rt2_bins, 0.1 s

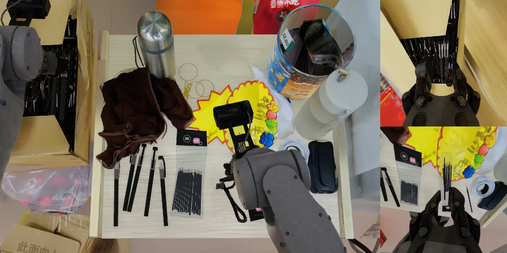R 361 -56 54, 26 5 -97, 22 -97 1, 18. L 541 323 114, 26 0 -96, -2 -100 0, 41. Camera 226 52 977, 22 0 -98, 0 -100 0

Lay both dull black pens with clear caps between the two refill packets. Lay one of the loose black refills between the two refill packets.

0 128 128 128 128 128 128 220 128 128 128 128 128 128 169
